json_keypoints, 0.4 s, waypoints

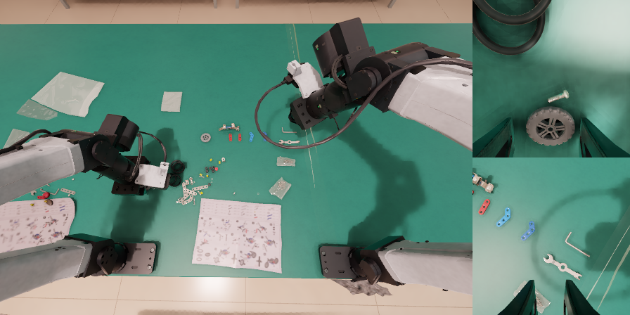R 343 -147 152, 36 24 -90, 54 -84 -1, 22. L 197 279 14, 0 0 -100, -100 1 0, 49. Camera 52 -3 556, 39 2 -92, 2 -100 -1
{"right": {"points": [300.0, -175.5, 260.1, 332.3, -129.5, 152.0, 354.7, -164.7, 151.8]}, "left": {"points": [196.4, 278.7, 134.2, 162.3, 279.4, 14.1, 231.3, 278.7, 14.3]}}

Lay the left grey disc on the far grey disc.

{"right": {"points": [283.4, -194.5, 264.7, 318.0, -144.1, 159.2, 342.5, -178.9, 159.2]}, "left": {"points": [194.1, 281.0, 132.0, 159.2, 281.9, 12.1, 228.3, 281.8, 11.9]}}
